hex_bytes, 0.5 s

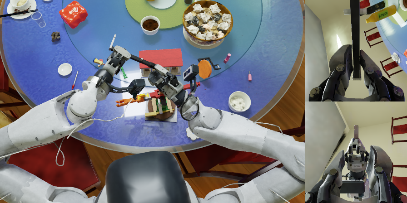R 1 735 398, -68 -25 69, -37 93 -3, 38. L -103 691 444, 44 18 88, -36 93 -1, 11. Camera 1139, -1 93 36, 100 1 0

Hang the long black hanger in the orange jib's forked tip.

7FE8038B9800800800AF7800800800800800800FFF
